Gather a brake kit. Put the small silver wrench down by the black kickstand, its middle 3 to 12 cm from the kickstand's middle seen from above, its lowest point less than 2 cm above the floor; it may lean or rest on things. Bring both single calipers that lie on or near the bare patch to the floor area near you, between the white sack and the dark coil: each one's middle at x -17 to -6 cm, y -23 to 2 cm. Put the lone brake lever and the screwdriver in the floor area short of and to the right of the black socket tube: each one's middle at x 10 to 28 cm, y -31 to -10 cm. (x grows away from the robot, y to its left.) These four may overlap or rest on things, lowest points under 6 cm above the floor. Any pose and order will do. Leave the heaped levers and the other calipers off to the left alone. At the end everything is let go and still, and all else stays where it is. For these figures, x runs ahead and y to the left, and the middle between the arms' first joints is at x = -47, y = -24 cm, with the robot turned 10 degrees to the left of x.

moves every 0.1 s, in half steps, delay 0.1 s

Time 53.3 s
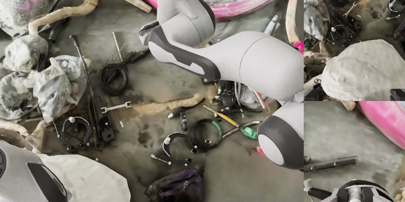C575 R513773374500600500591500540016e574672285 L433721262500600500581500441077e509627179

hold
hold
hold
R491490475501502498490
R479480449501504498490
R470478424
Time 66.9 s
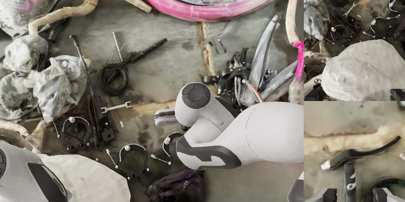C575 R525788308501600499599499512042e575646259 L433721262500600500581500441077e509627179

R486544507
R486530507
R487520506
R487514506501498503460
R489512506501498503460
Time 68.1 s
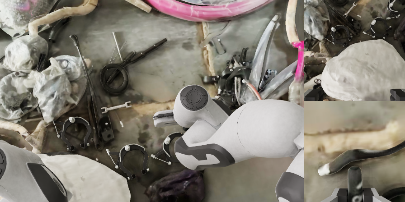C575 R524793308501600500599499513016e572650262 L433721262500600500581500441077e509627179

R495404502
R501408498
R506424491
R512450485
R518472481495500496490
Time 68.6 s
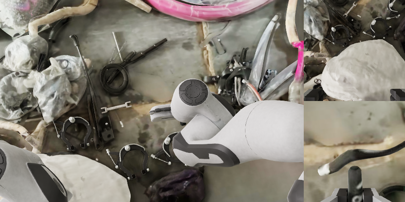C575 R521783311498600502599501513016e575646259 L433721262500600500581500441077e509627179

R518482481496500494490
R517484483495500496490
R513482488
R507482492
R504488495
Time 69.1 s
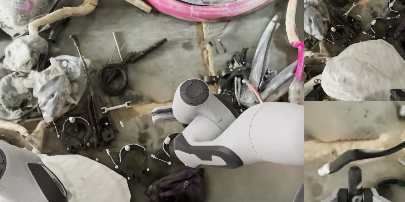C575 R523782309500600500599500513016e577644257 L433721262500600500581500441077e509627179

R503494499
hold
R501504503
R499506504
R497504503
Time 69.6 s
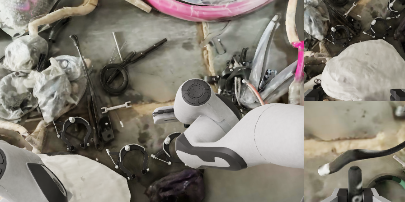C575 R524780308500600500599500513016e578643256 L433721262500600500581500441077e509627179

R497504503
R495504502
R497504503
R497504503
R497504503
R497504503
R497504503
R497504503
R497504503
R497504503
R497502501
hold
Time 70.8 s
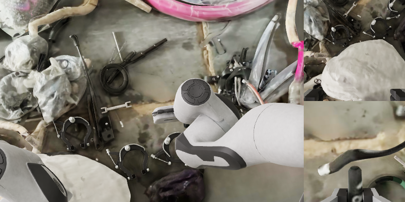C575 R524780309500600500599500513016e578643256 L433721262500600500581500441077e509627179

hold
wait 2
R480504518
R463508535
R443512553
R432518563
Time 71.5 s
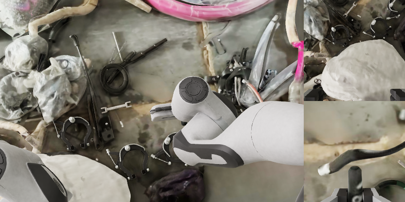C575 R521780311499600501599501513016e577645258 L433721262500600500581500441077e509627179

R432518563
R429520566
R428522568
R433520562
R438524559
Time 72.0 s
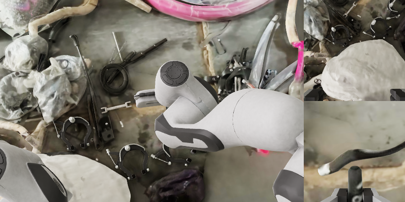C575 R509783322499600501599501513016e571652264 L433721262500600500581500441077e509627179

R445526551
R452526546
R463522533
R473524524
R481524514
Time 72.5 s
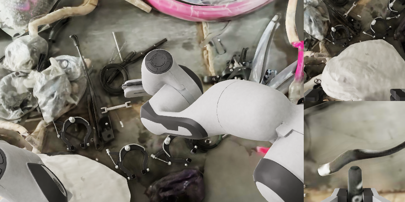C575 R501787331499600501599501513016e566660269 L433721262500600500581500441077e509627179

R487524510
R491522507
R491518507
R493516506
R494516504
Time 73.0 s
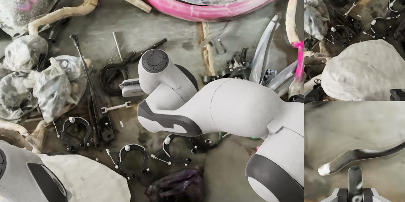C575 R499791332499600500599501513016e564664271 L433721262500600500581500441077e509627179

R497516503
R497510503
R497506503
R497506503
R497506503
R497506503
R497506503
R497506503
R497506501
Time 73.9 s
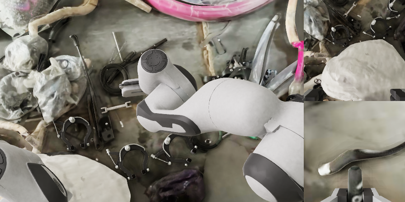C575 R499793332500600500599500513016e563666271 L433721262500600500581500441077e509627179

R497506501
R497506501
R497506501
R497506501501500498522
R499506502501500498522
R499506502501500498522
R500502500
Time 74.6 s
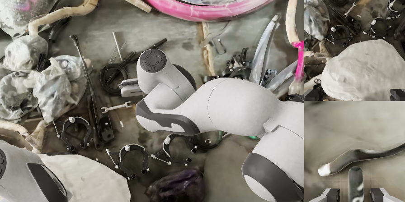C575 R498793332500600499599500513037e563666271 L433721262500600500581500441077e509627179

R502496501
R502492501
R504490501
R504492500
R505494498
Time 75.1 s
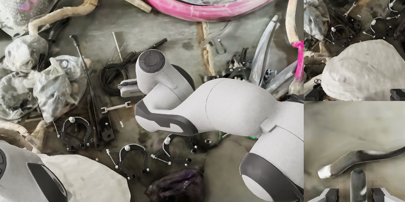C575 R498794333500600500599500513037e562667272 L433721262500600500581500441077e509627179

R505464498
R504434495
R532428485500492500500
R559434470500484500500
R587450455499476497500
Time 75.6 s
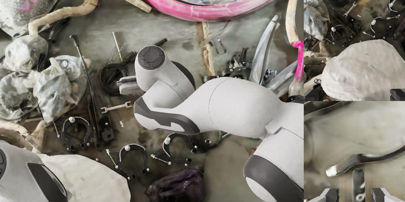C575 R498788334500600501599500514037e564664270 L433721262500600500581500441077e509627179

R607468448499470497500
R614478446500468500500
R611482447501468503500
R608484444502466505506
R604484442502466505506
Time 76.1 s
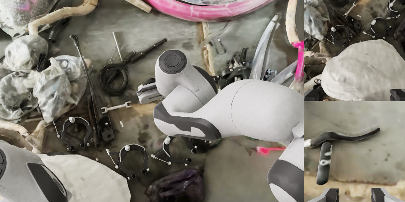C575 R514784327503600499596498529038e572653266 L433721262500600500581500441077e509627179

R603484442502466505500
R601484441502466505500
R600484443502466505500
R598484442504464506500
R598486442504464506500
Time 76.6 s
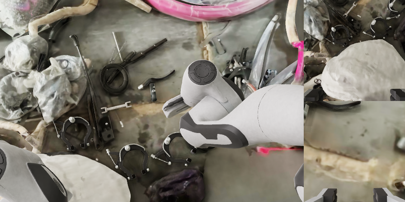C575 R532783320502600498589499547042e580646263 L433721262500600500581500441077e509627179

R598486442504464506500
R598488442505466504500
R597488444505466504500
R596488443505466504500
R595488445504466506500
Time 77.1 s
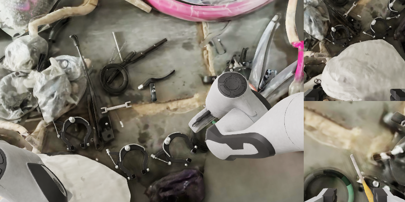C575 R549783312502600498578499562042e588641260 L433721262500600500581500441077e509627179

R595490445504464506500
R595490445504464506500
R587490448505466504500
R564490457505474504500
R553490463505478504500
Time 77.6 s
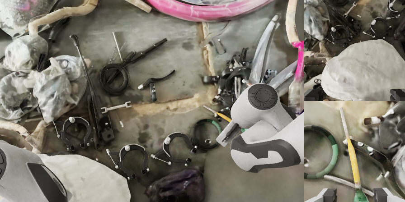C575 R566784305502600498566500575042e596637257 L433721262500600500581500441077e509627179

R543490468505480504500
R540492470505480504500
R536492473505482504500
R531494476505484504500
R523494479505486504500
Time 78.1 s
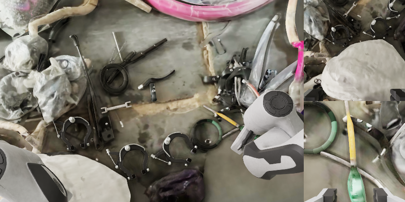C575 R574784301502600498559500581042e599635255 L433721262500600500581500441077e509627179

R519494479505488504500
R518494481505488504500
R518494481505488504500
R520496482505488504500
R515494484505490504500
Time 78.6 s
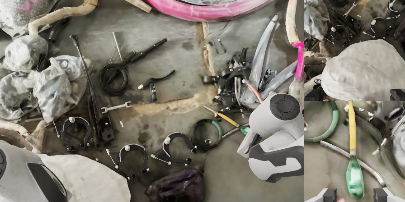C575 R578784299502600498555501584042e601635254 L433721262500600500581500441077e509627179

R510494487505492504500
R506494490505494504500
R502492490505494504500
R501492492505494504500
R501492492505494504500
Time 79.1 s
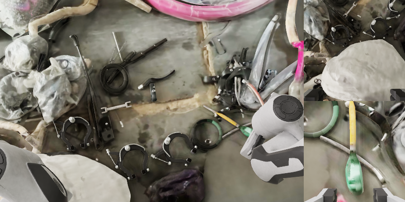C575 R579784298501600498554501584042e601635254 L433721262500600500581500441077e509627179

R501494492505496504500
R503496493
R501498496
hold
hold
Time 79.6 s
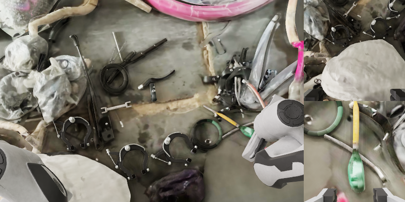C575 R580783297500600500552500586042e602634253 L433721262500600500581500441077e509627179

hold
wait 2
R496506505507500494500
R494512509514500491500
R490516509520504487500
R487518506518506488500
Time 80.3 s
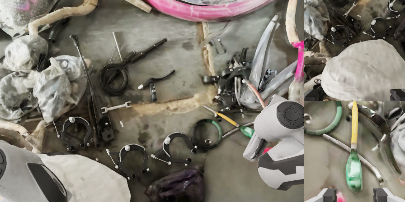C575 R580783298501600504550496587042e601634253 L433721262500600500581500441077e509627179

R488526504516506487500e403526505
R491530505515506489500
R497534512515504489500
R502534516516504487500
R505532519514504486500
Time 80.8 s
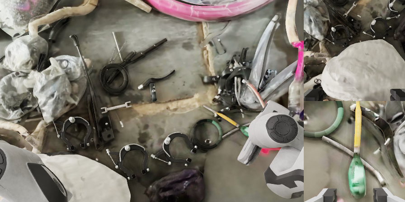C575 R578785297505599513550486585042e589636252 L433721262500600500581500441077e509627179

R505530519511504489500
R505530521510506491500
R506528522507506494500
R506528522507506494500
R503530520506506496500
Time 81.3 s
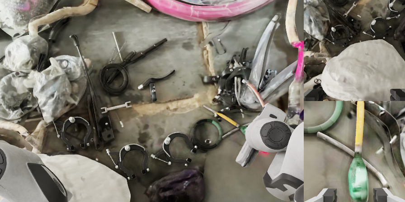C575 R578789297508598516549482585042e578641252 L433721262500600500581500441077e509627179

R502530518504506495500
R500530515504506495500
R500528515504506495500
R500526515503506497500
R500524515503506497500
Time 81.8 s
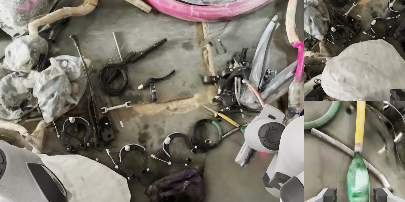C575 R578792297509598517549481585042e574644254 L433721262500600500581500441077e509627179

R500524515503506497500
R502524516503506497500
R500524515503506497500
R500526515503506497500
R500526515503506497500
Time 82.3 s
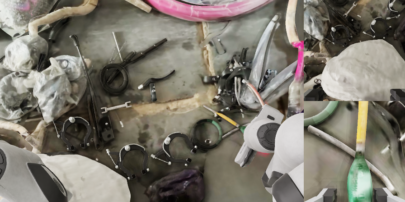C575 R578794297509598517549481585042e572646255 L433721262500600500581500441077e509627179

R500526515503506497500
R500526515503506497500
R500526515503506497500
R500500500500500500500
hold
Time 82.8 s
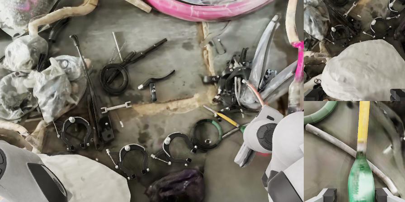C575 R578795297509598517549481585042e571648256 L433721262500600500581500441077e509627179

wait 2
R500498500
R500496500
R500496500500500500460
R500496500500500500460
R502496501500502500471
R501496503500502500471
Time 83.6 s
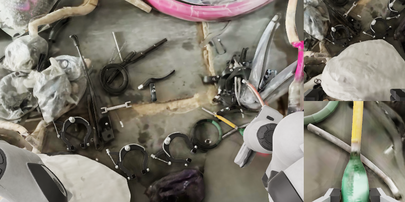C575 R578795297509598517548481585029e571647256 L433721262500600500581500441077e509627179

R501496503500502500471
R501478503
R501462503
R504418501
R504382500
R498398493
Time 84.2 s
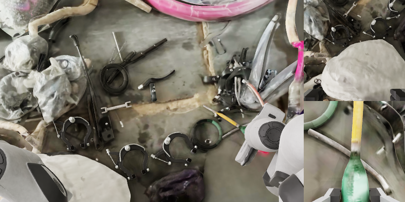C575 R579790299510598518549480585029e576643253 L433721262500600500581500441077e509627179

R492430482e611436436
R491464475494500504490
R498488482
R503496493
R504500500
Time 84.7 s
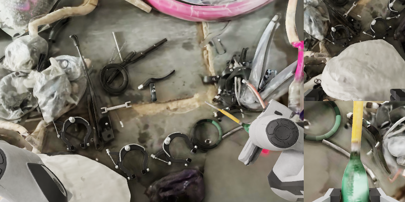C575 R578779297507598517550481585029e591633243 L433721262500600500581500441077e509627179

R504498501
R503498503
R500498504
R500498504
R500498506
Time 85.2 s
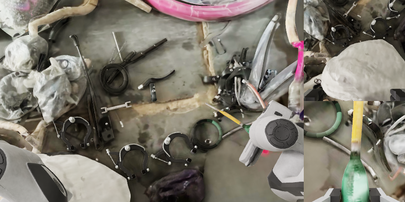C575 R578779296509598517549481585029e591633243 L433721262500600500581500441077e509627179

R498498506
R499498504
hold
hold
hold
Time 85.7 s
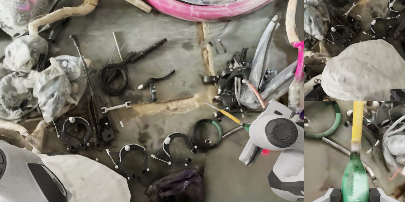C575 R578779297509598517549481585029e591633243 L433721262500600500581500441077e509627179

hold
R477498519497508501490
R456496536497518503490
R434496553496524505490
R425496565495528507490
R425500565495530507490
R427506566493530506490
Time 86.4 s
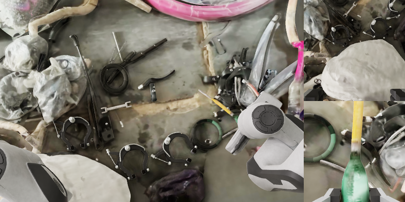C575 R569777304508599514560484578029e591634245 L433721262500600500581500441077e509627179

R429516566494530504490
R430524567492530503490
R430532569493530502490
R428538568493530502490
R427542570493532502490
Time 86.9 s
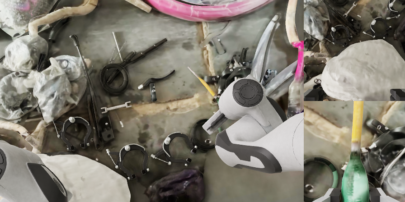C575 R555775315504600509574491566029e586636249 L433721262500600500581500441077e509627179

R425548569493534502490
R425552569493536502490
R425556569492536503490
R429562566492536503490
R435566560493534502490
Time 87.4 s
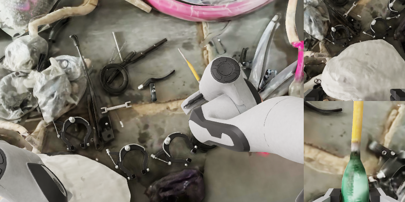C575 R541777326502600505585496552029e578643255 L433721262500600500581500441077e509627179

R445568551493530502490
R461562538494524500490
R472564528494520500490
R483564521496518500490
R488562515496516500490
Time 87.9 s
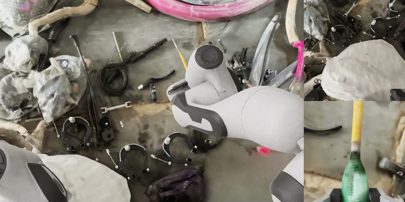C575 R533783333501600502591499542029e571650261 L433721262500600500581500441077e509627179

R491560512496516500490
R492556510497514501490
R494552509497512501490
R497552507498510499490
R498552506500510500490
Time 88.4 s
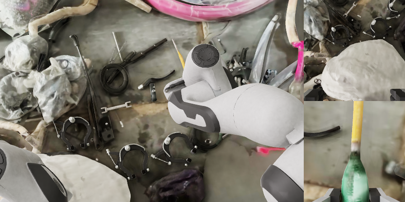C575 R531787334500600500592500538029e569654263 L433721262500600500581500441077e509627179

R498548506500508500490
R499544504500508500490e497526529
R500538506499508502490
R502534507502508501490
R503532508502506501490
